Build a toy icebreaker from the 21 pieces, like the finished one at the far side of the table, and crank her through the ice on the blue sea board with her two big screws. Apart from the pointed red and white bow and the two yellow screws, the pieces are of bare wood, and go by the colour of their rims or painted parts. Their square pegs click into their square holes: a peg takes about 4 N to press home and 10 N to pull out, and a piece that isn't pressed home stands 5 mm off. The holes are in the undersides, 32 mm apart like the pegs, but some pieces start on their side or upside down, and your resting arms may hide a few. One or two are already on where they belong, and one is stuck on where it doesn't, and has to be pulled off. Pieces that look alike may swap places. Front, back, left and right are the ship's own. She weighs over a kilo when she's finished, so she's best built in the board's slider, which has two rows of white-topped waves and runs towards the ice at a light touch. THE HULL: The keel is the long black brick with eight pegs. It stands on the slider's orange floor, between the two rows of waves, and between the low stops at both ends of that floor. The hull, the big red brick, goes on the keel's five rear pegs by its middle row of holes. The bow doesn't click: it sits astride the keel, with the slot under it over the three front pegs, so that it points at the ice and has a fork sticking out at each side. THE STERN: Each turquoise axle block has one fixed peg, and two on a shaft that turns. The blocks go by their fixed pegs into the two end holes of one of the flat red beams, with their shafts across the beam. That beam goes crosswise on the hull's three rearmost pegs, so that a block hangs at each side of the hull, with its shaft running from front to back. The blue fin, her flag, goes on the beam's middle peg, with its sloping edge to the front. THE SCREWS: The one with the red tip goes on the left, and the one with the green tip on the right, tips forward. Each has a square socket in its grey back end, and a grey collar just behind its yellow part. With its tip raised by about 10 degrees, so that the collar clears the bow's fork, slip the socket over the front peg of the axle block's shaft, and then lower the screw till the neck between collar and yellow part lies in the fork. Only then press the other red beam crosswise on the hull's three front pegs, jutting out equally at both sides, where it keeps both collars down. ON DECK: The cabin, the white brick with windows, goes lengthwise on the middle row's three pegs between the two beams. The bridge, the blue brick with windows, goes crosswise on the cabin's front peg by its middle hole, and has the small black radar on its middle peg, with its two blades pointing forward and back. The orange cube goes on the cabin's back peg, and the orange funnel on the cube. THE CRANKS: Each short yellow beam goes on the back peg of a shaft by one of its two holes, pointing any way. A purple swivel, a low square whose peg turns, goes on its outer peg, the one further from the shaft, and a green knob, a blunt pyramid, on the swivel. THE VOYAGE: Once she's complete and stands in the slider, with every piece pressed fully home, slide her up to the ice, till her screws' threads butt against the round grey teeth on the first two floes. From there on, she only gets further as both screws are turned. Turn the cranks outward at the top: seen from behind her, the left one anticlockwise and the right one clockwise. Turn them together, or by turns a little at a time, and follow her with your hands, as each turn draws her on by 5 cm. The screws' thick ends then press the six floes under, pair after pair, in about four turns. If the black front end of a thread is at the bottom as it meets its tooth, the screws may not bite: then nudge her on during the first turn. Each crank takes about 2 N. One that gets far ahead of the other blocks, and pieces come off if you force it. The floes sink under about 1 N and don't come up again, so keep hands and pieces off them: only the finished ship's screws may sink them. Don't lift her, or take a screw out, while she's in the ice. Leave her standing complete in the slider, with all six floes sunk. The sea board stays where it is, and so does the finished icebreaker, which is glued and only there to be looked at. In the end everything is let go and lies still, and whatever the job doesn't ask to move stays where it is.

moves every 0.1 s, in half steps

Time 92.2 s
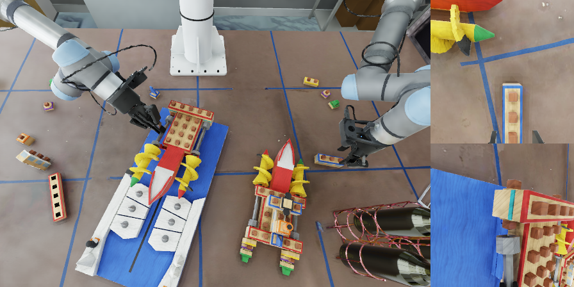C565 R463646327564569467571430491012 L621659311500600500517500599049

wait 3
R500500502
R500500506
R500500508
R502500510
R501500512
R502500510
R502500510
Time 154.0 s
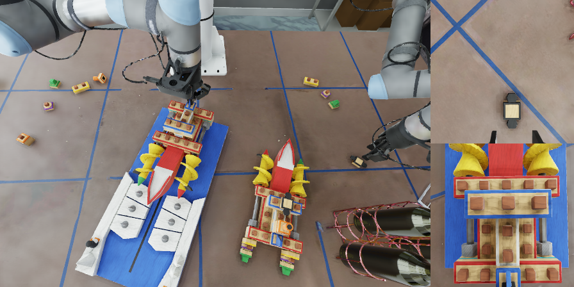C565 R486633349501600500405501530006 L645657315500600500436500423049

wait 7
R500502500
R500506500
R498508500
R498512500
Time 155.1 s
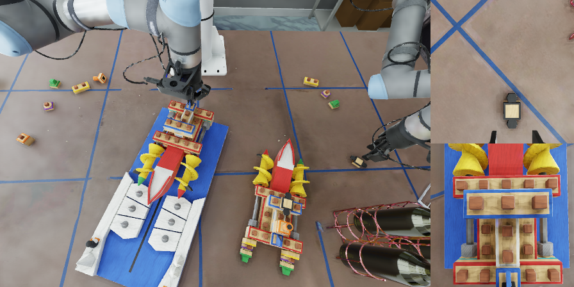C565 R486634349501600500405501530006 L645657315500600500436500423049

R496514502
R496512502
R496512502
R496508502
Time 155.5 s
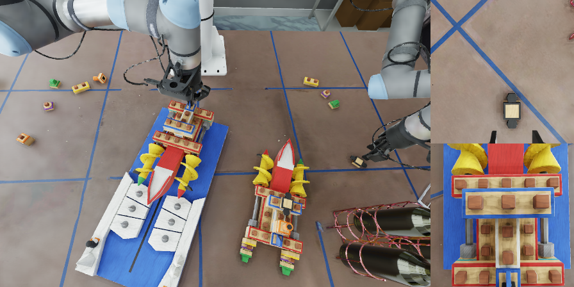C565 R486635349501600500405501530006 L645657315500600500436500423049

R496506500
R500502500
R502498498
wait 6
R500500500500500500540 L506512492
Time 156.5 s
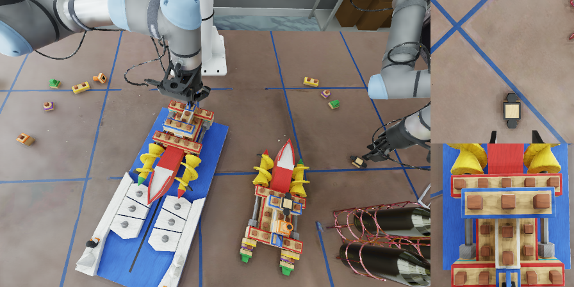C565 R486635349501600501405501530006 L645657315500600500436500423049

R500500500500500500540 L513522487
R500480500500500500540 L515544485
R500460500500500500540 L515562483
R490426498500500500534 L511570488
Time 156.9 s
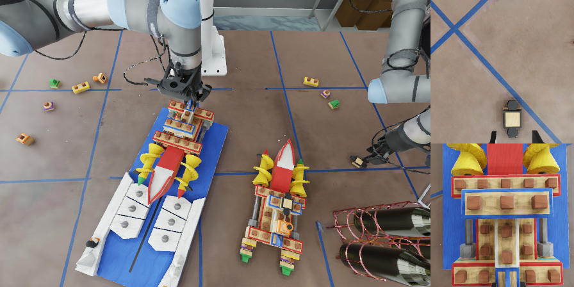C565 R486634349501600501405500530031 L647660313500600500436500423049

R482394497500500500519 L506574492
R428392493 L502564496
R378400489498502500500 L500554498
R329424484 L498536500
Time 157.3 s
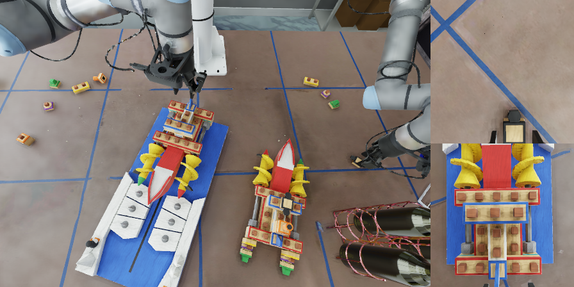C565 R479621348501600501405500530050 L648669312500600500436500423049

R293448481498504500500 L498524500
R275468480500506500500 L498512500
R265480479 L498506500
R261492479 L498504500
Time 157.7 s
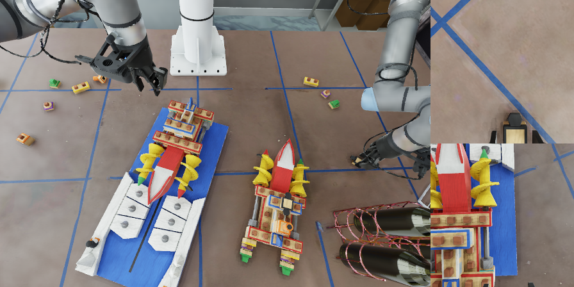C565 R453617345501600500405500532050 L648671312500600500436500423049

R259500477500504500500
R259508477
R259514479500504500500
R259520479
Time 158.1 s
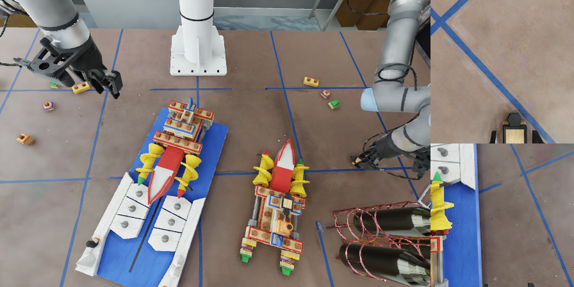C565 R424618342500600501406500533050 L648671312500600500436500423049

R259524479500504500500
R261530479
R261536479498504500500
R263544479
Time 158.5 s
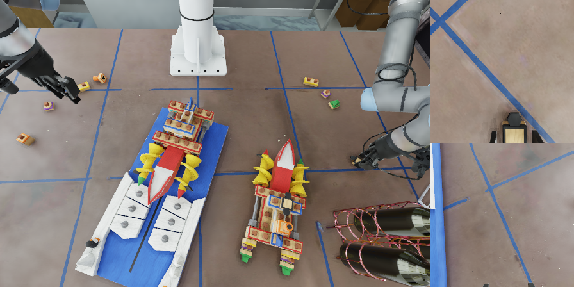C565 R396621339501600500406500535050 L648671312500600500436500423049

R263550479498506500500
R263562479
R265568481
R271582482500504500500
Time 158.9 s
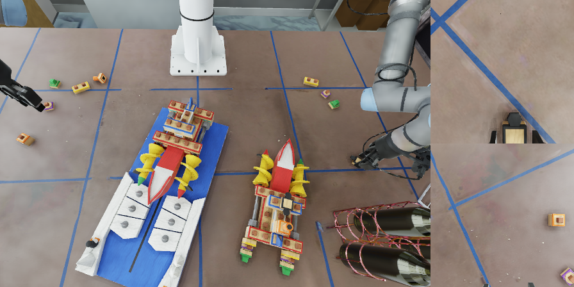C565 R371627336501600500407501536050 L648671312500600500436500423049

R275594482
R298610485500504500500
R320622486
R364628492
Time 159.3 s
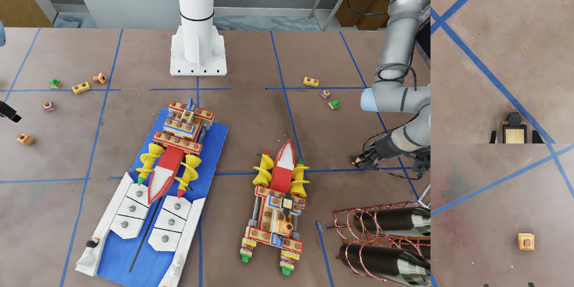C565 R343640333501600500407501538050 L648671312500600500436500423049

R402630496500504500500
R438612499
R466598502
R482568503
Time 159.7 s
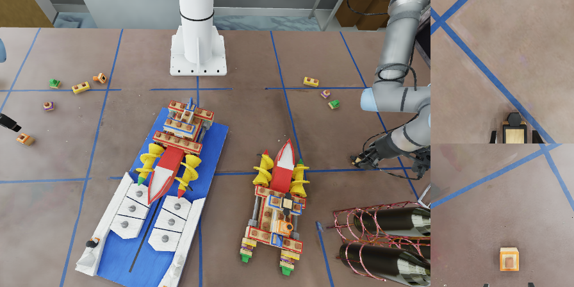C565 R334654333501600500408501539050 L648671312500600500436500423049

R492542502
R496524502
R498512502
R498508502
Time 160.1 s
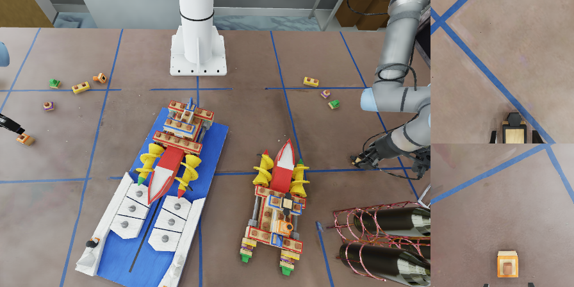C565 R333658333501600500408501539050 L648671312500600500436500423049

R500504502
hold
hold
hold
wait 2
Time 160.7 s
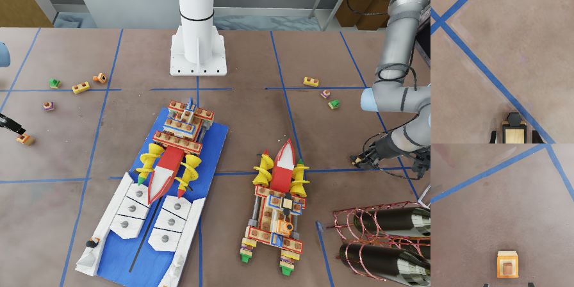C565 R334658333501600500408501539050 L648671312500600500436500423049

L500500500500500500460
L500500500500500500460
L500500500500500500460
hold
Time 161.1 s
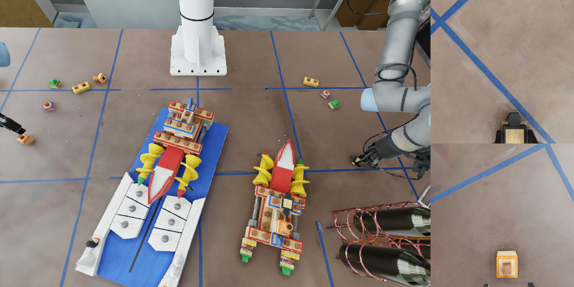C565 R333658333501600500408501539050 L648671312500600500436500423037

L500500500500500500463
L500500500500500500469
L500480500500500500469
L500462500500500500469
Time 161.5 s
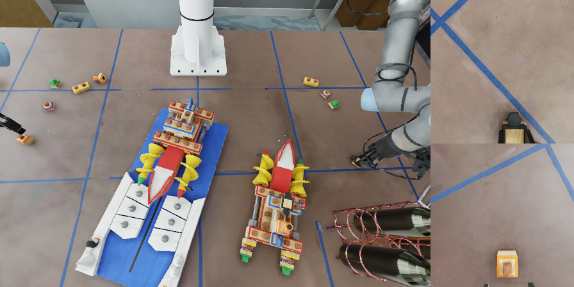C565 R333658333501600500408501539050 L648671312500600500436500423030

L492424500500504498490
L484392501500508498490
L448364504500518500490
L414346508500526500490
